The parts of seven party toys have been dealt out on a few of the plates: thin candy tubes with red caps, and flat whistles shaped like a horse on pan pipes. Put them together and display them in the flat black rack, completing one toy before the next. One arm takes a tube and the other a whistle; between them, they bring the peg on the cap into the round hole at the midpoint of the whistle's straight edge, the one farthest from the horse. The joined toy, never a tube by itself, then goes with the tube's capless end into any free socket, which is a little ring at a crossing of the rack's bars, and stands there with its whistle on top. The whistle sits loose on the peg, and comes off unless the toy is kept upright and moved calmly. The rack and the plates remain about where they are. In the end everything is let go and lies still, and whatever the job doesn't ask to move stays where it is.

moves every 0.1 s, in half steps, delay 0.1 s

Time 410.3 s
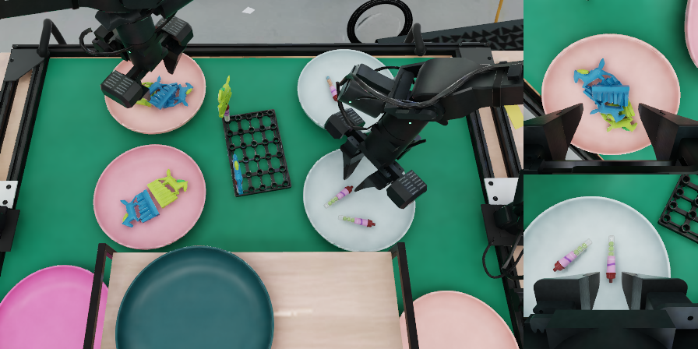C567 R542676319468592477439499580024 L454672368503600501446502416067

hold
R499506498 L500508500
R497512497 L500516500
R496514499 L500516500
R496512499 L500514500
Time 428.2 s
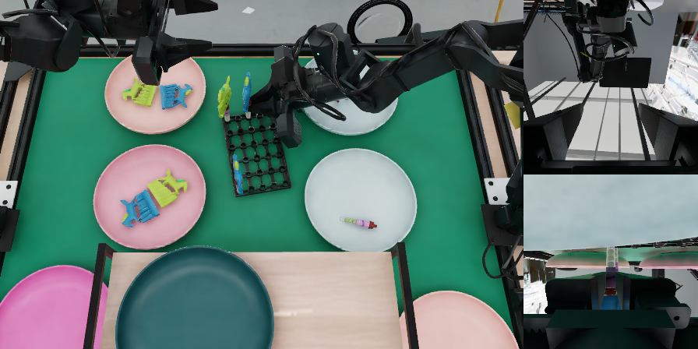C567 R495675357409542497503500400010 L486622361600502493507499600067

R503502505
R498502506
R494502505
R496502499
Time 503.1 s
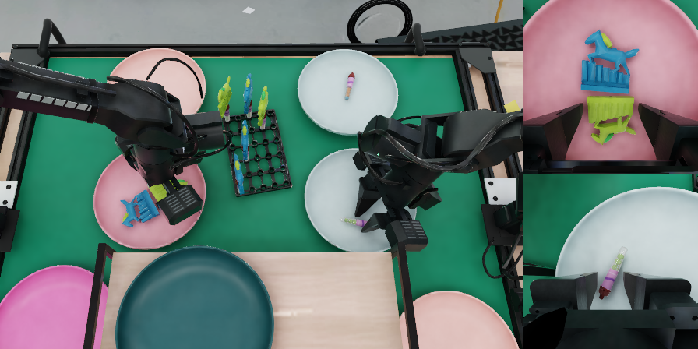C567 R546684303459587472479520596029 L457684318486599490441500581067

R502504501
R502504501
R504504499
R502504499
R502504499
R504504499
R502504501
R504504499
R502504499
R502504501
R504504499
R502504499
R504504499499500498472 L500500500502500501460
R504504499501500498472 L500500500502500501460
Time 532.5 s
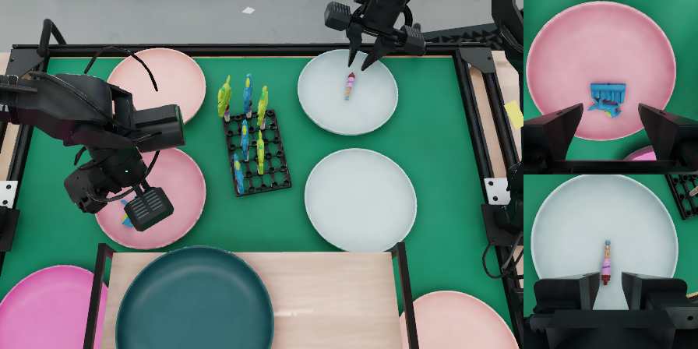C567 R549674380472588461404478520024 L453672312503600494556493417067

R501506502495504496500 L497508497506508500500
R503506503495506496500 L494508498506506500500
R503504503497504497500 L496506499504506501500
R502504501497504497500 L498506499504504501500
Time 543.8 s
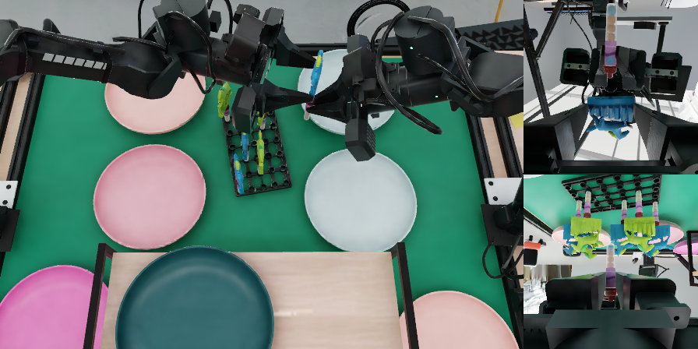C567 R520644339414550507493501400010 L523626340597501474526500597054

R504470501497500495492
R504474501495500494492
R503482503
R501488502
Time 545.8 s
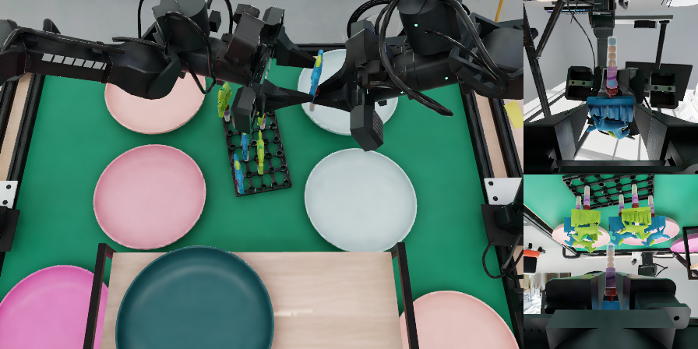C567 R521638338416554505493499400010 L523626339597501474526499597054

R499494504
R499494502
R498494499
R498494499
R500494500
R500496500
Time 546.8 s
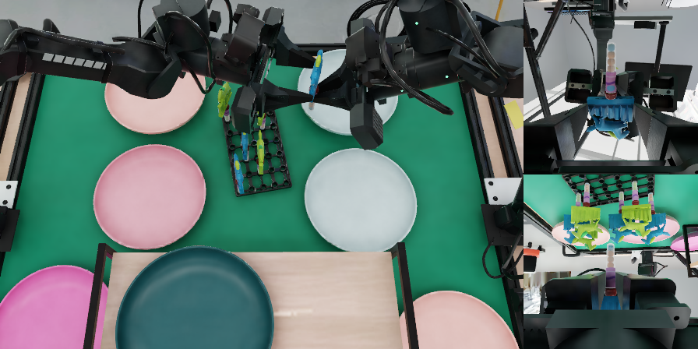C567 R521637338416554505493499400010 L523626340597501474526500597054

L500500500500500500513
L500496500
L500496500
L500496500
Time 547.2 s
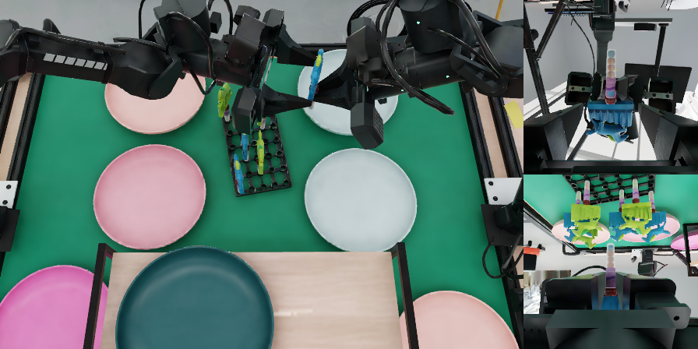C567 R521636338415553506493499400010 L523627340597502474526500597067

L500496500
L491492502
L482486505
L477484506
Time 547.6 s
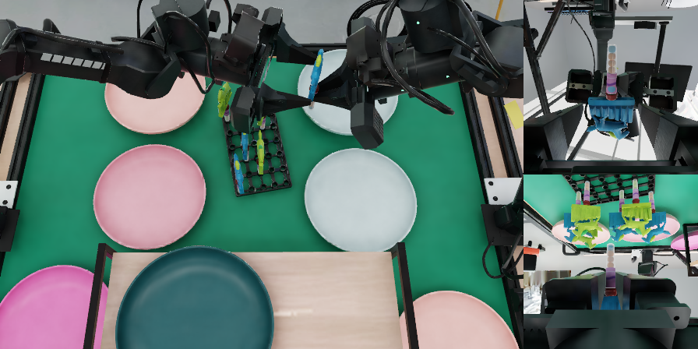C567 R521636338415553506493499400010 L522625340597501474526499597067

L477486508
L475488505
L475488507
L486494504
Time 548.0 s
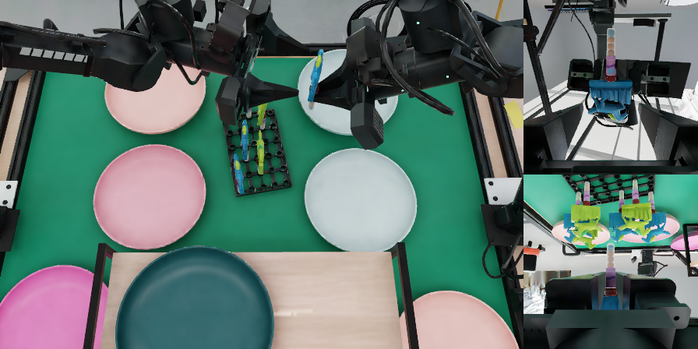C567 R521636338415553506493499400010 L517622341597501474526499597067

L496498501
hold
hold
hold
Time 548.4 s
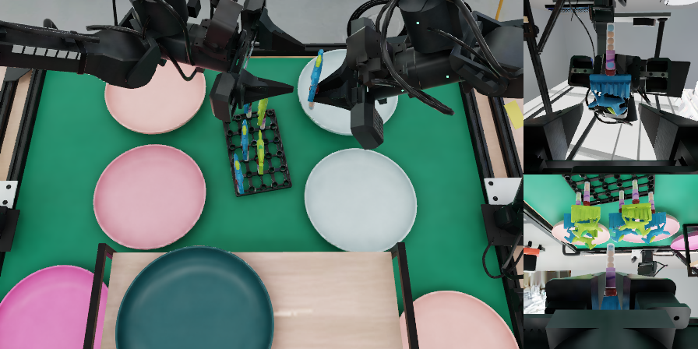C567 R521637338415553506493499400010 L516621341597501474526499597067

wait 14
L486502506
L459504513
L450504512
L471500506
L494500498
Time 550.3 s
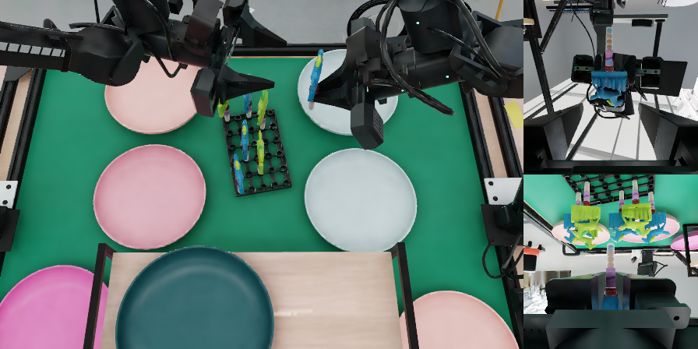C567 R521637338415553506493499400010 L509622344597501475525500597067

L501498498
hold
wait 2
R494508500502496501492
R480534502502486499492
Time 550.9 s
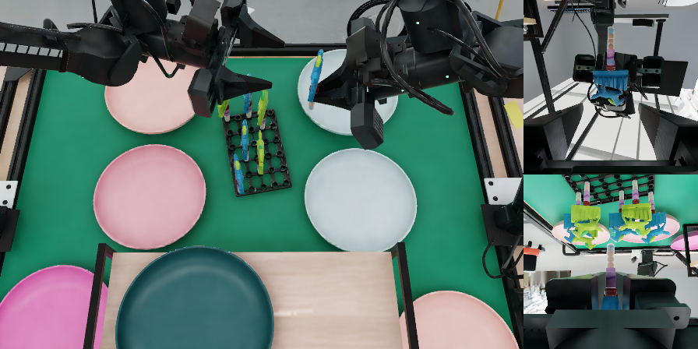C567 R521637338415553505493499400010 L509622343597501474526500597067

R463566504502474494492
R456594501502464494492
R458608500502460499492
R468614496501458502492
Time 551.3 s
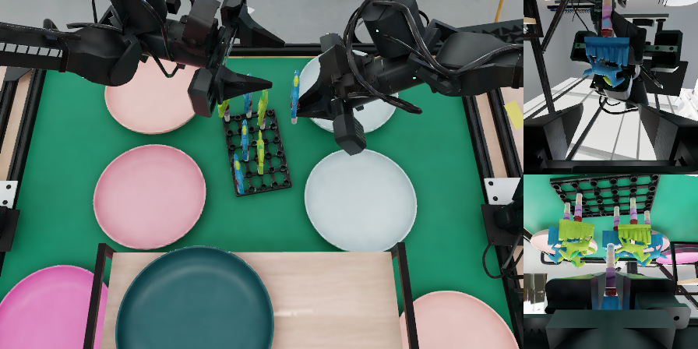C567 R513654339418555487516500401010 L509622343597501474526500597067

R479608494499462504492
R490588493499470504492
R497554495499482504492
R499520498499492502492
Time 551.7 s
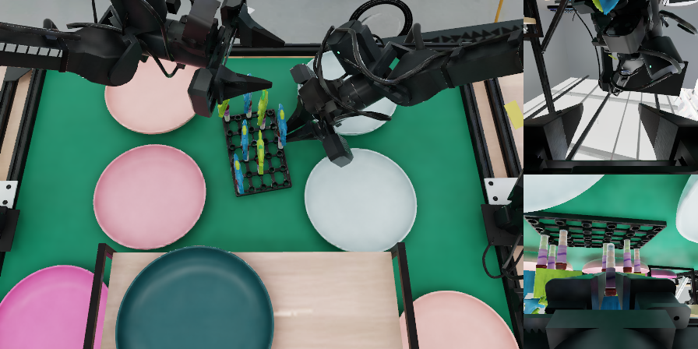C567 R511672337421553469536500407010 L509621343597501474526499597067

R500504500
R500500500
hold
hold
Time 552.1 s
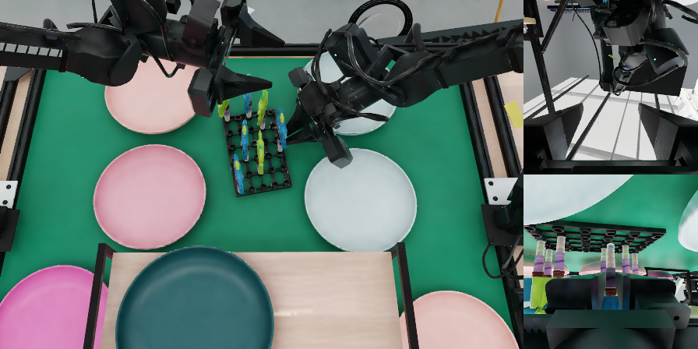C567 R511672337421552468537499407010 L509622343597501474526500597067

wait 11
R500508500
R501514502
R499514502499500502492
R499512502
R499508502
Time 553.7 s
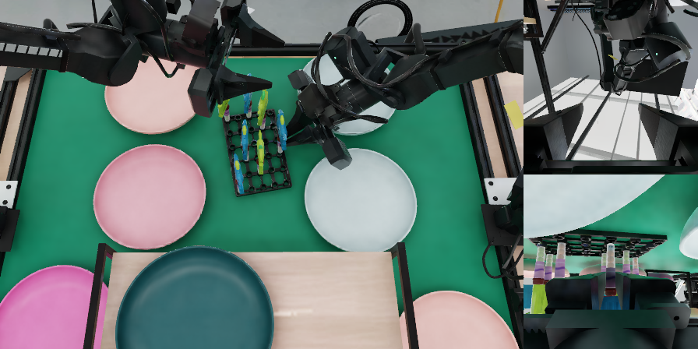C567 R511675337421552468537500407010 L509622343597501474526500597067

R499506502
R498506499
R497504497
R498502493
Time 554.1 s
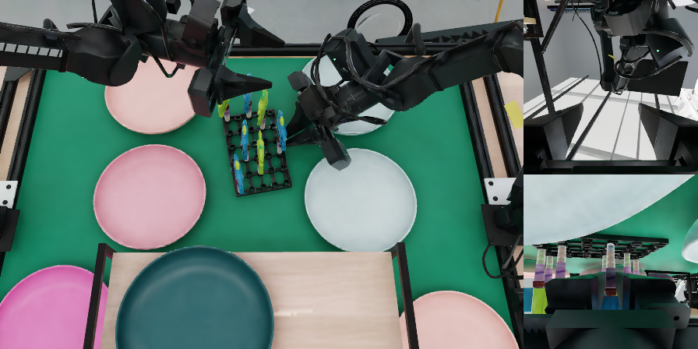C567 R511675338420551468537500407010 L509622343597501474526500597067

R500500494
R506504495
R507502498
R506504502
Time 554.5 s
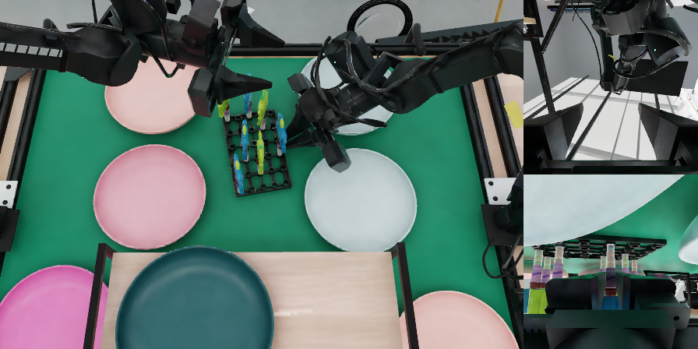C567 R511676336421552468537499407010 L509622343597501474526500597067

R502500507
R498500506
R494500505
R494502498
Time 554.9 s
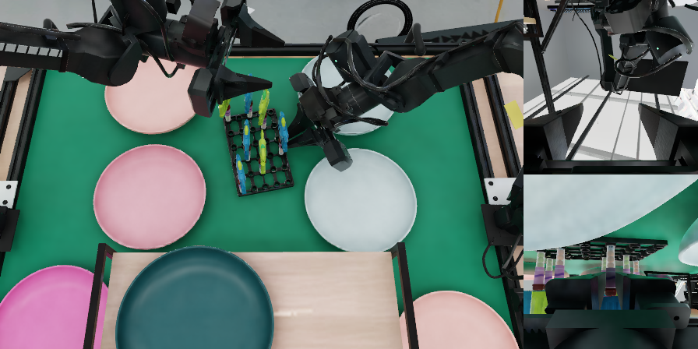C567 R511676338421552468537499407010 L509621343597501474526500597067

R495504496
R499506498
R501508498
R501506498
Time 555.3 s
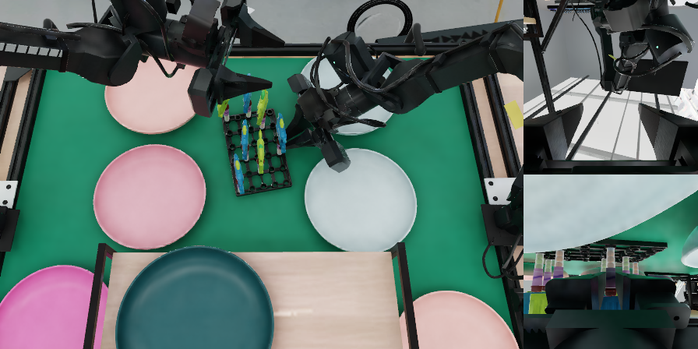C567 R511677337420552468537500407010 L509621343597501474526500597067

hold
hold
hold
R500500500502500501516
R500500500502500501516
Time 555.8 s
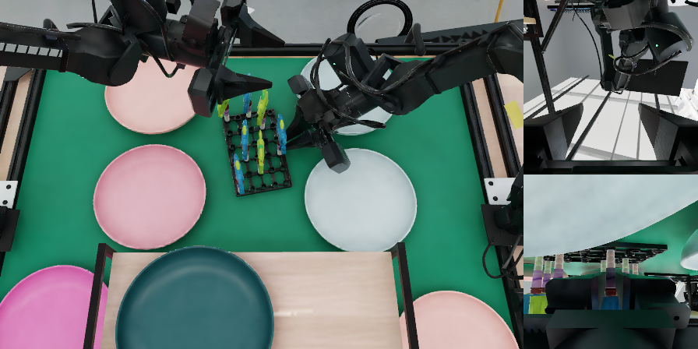C567 R511677337420552468537500407011 L509621343597501474526500597067

R500500500500500500513
hold
hold
hold
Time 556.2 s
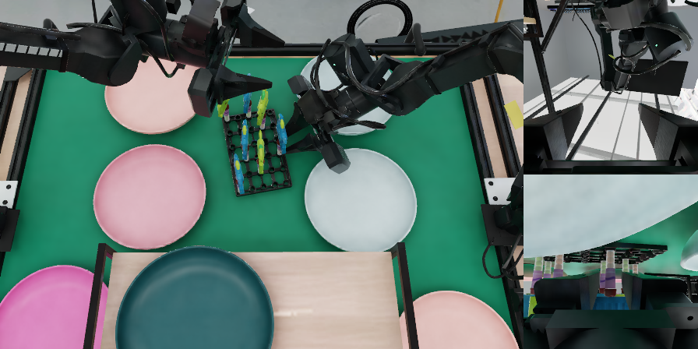C567 R511677337420552468537500407024 L509621343597501474526500597067

hold
R510492503
R519488508
R524486509
R523486507
R524486509
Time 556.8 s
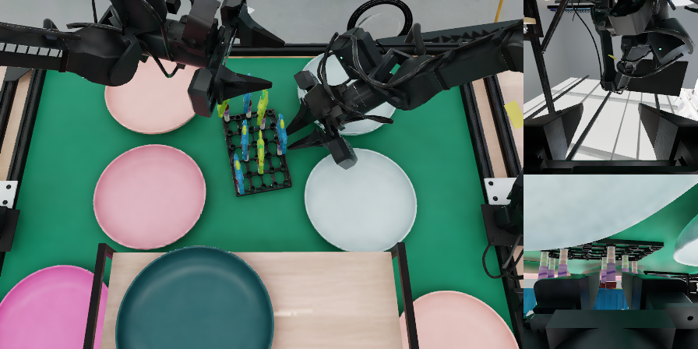C567 R515675339420552469537500407024 L509622343597501474526500597067

R524486509
R525484508
R523484507
R523486507
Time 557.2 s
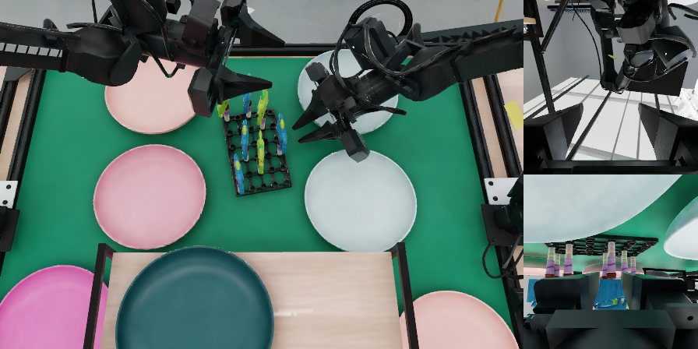C567 R519671340420552468537500407024 L509622343597501474526500597067

R523486507
R525484508
R523484507
R521486506
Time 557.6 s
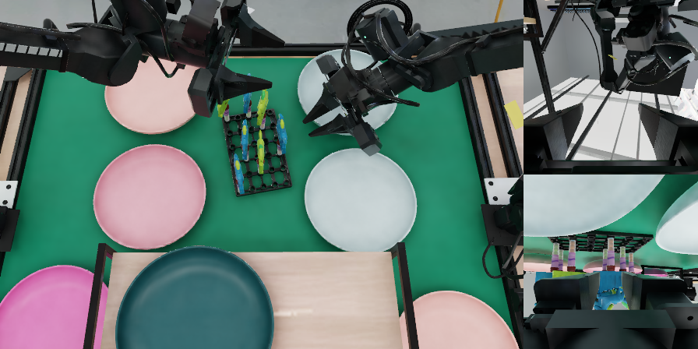C567 R524668342420551468537500407024 L509622343597501474526500597067

R519486506
R511490503
R504498501
hold
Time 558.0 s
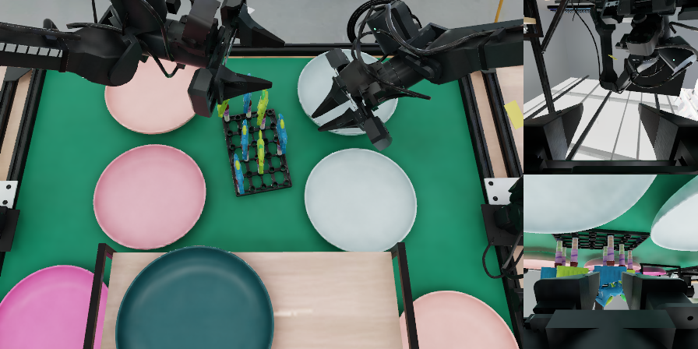C567 R527666343420551468537500407024 L509622343597501474526500597067

hold
hold
hold
hold
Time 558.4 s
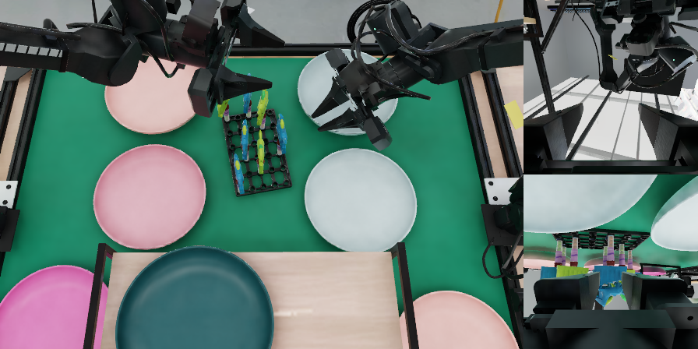C567 R527666343420551468537500407024 L509622343597501474526500597067

hold
hold
hold
hold
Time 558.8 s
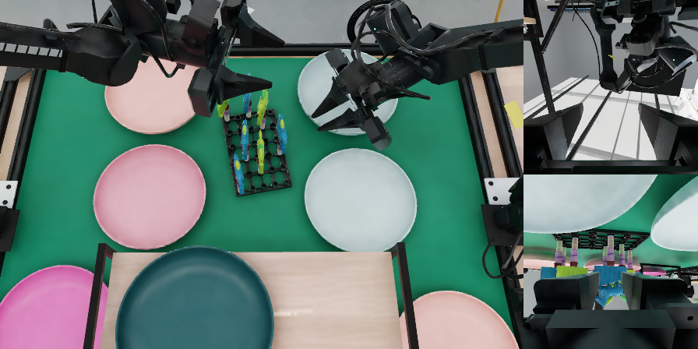C567 R527666343420551468537500407024 L509622343597501474526500597067

hold
hold
hold
hold
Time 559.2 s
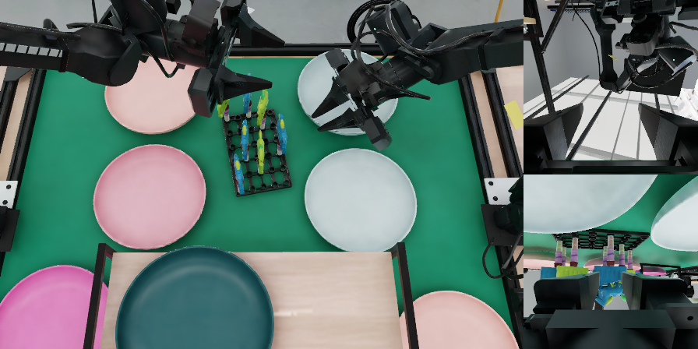C567 R527666343420551468537500407024 L509622343597501474526500597067

done
